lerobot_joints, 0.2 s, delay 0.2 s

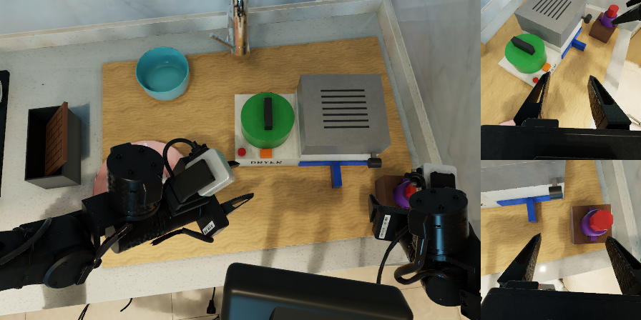R joints 39 82 -45 -5 -36 20, 339 -201 139, 63 -3 -77, -1 -100 4, 80. L joints -44 83 -44 -25 -2 21, 328 64 200, 52 -70 -49, -80 -59 0, 45. Camera 208 44 702, 30 4 -95, 13 -99 0
{"right_j1.pos": 39.3, "right_j2.pos": 82.2, "right_j3.pos": -44.7, "right_j4.pos": -5.3, "right_j5.pos": -35.9, "right_j6.pos": 19.6, "right_grip.pos": 86, "left_j1.pos": -43.6, "left_j2.pos": 82.7, "left_j3.pos": -44.3, "left_j4.pos": -24.7, "left_j5.pos": -2.1, "left_j6.pos": 21.1, "left_grip.pos": 48}

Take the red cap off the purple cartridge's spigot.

{"right_j1.pos": 27.4, "right_j2.pos": 77.9, "right_j3.pos": -42.0, "right_j4.pos": -7.9, "right_j5.pos": -25.4, "right_j6.pos": 13.0, "right_grip.pos": 86, "left_j1.pos": -43.6, "left_j2.pos": 82.7, "left_j3.pos": -44.3, "left_j4.pos": -24.7, "left_j5.pos": -2.1, "left_j6.pos": 21.1, "left_grip.pos": 49}
